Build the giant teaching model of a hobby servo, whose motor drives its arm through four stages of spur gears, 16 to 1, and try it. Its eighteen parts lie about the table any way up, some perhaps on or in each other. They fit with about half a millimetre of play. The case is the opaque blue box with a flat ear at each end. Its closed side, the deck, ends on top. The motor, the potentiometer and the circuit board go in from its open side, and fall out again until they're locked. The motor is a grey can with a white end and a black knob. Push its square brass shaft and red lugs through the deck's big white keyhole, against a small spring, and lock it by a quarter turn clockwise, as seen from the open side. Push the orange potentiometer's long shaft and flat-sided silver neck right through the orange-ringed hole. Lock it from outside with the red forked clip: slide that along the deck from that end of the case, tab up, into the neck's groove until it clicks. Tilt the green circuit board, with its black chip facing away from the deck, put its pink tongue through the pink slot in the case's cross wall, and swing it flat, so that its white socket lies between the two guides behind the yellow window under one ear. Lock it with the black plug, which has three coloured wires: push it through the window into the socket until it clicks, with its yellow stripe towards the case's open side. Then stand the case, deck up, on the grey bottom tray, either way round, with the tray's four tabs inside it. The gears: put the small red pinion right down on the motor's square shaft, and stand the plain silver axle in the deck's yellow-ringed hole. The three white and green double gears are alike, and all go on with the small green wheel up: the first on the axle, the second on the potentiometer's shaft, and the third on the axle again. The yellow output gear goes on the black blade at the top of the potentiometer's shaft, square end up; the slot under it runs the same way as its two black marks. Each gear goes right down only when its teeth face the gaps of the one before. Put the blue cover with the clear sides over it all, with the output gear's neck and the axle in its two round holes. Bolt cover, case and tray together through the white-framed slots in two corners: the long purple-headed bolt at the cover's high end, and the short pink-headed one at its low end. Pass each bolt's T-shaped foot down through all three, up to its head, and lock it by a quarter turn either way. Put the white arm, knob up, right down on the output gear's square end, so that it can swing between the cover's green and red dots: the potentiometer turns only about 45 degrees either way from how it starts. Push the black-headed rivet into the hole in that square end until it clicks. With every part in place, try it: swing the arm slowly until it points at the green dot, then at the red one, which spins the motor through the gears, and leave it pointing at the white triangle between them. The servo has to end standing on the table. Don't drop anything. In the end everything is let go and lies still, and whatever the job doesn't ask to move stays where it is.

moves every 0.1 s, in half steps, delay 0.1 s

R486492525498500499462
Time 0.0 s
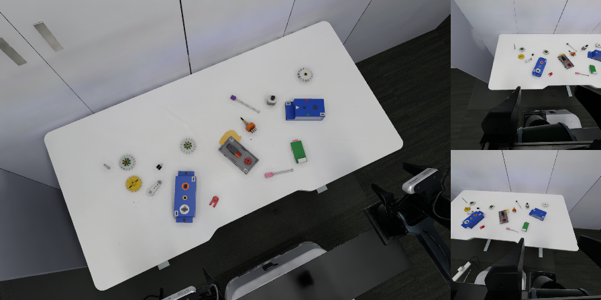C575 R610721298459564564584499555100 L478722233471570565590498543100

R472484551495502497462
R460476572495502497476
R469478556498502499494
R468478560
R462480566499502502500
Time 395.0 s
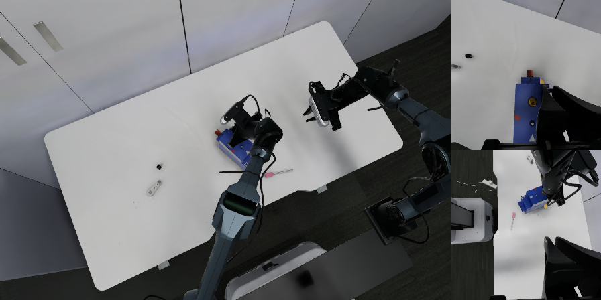C575 R564742345453588492460488591016 L512777348462587533566500575016

L497500501499500502509
hold
hold
hold
L496502498
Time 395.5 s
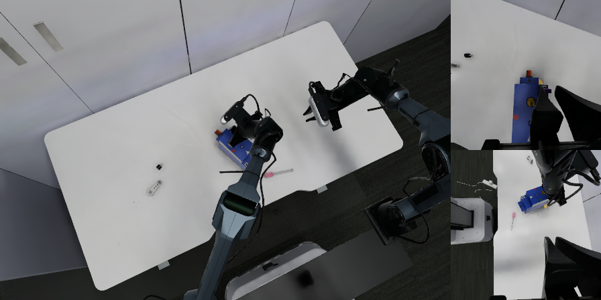C575 R564742345453588492460488591016 L512777349463587533565499576025

L496502498
hold
hold
hold
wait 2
R501500498500500500536 L505480494
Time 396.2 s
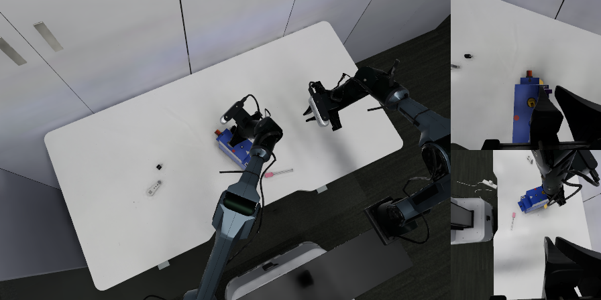C575 R564742345453588492460488591016 L512777349462587533566500575025

R500500500500500500536 L510460489
R500500500500500500523 L514444484
R500500500500500500505 L521432483
R493528492495504491500 L515454474497494492500
R484556482492508483500 L503480466492486483500
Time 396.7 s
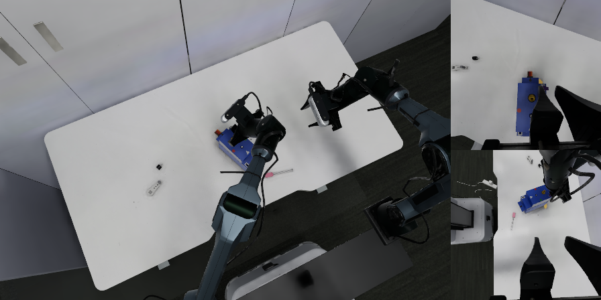C575 R564742345454588491460488591051 L512769347461586533565500576025

R482576478491512476500 L494502462488480479500
R481588474493512472500 L490510460487478476500
R485590471495512473500 L490508460488476474500
R485586471497512474500 L492506461488476474500
R486586469498512475500 L495502463490474475500
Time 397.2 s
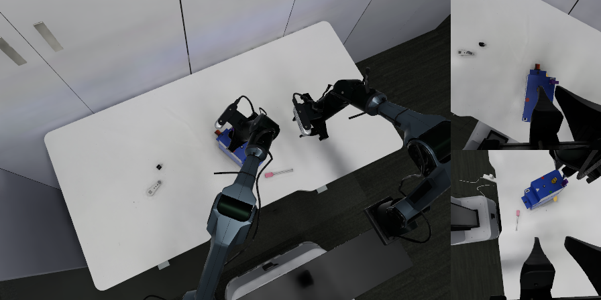C575 R559757339467594489466499594051 L509770340469593520555500584025

R485586466500510476500 L502502463490476475500
R487584465500510476500 L504500464490476475500
R487584461504508478500 L504500462490476475500
R486582458505506480500 L503498461490474475500
R486578458507506481500 L504498462490474475500
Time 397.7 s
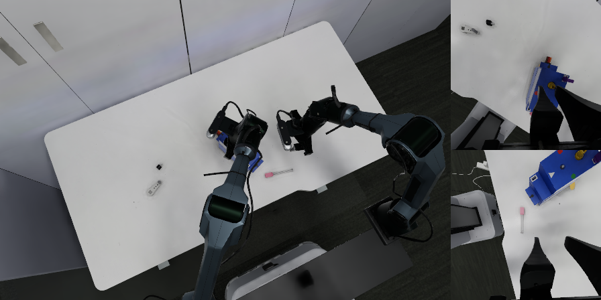C575 R556771333480598490473504596051 L508771334479597510543500590025

R487576456508504484500 L505496465490474475500
R487576452507504486500 L507496466490474475500
R488574450508502488500 L509496467491474476500
R488572446507502490500 L512494466490474475500
R489570444509500491500 L513492468490472475500
